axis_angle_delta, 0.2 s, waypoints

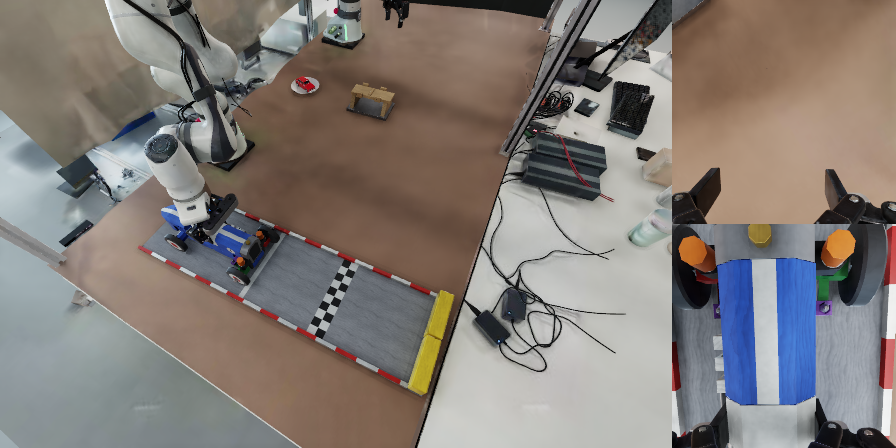R 275 -879 88, -2 1 -100, 5 -100 -1, 66. L 323 335 222, 0 0 -100, -87 49 0, 87. Camera 846 -1128 869, -28 48 -83, 87 49 -2

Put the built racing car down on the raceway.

right position: -2.0 0.1 -0.8; rotation: 0.30 0.36 0.88 1.0; gripper: 2.5
left position: 0.0 0.0 0.0; gripper: 8.8
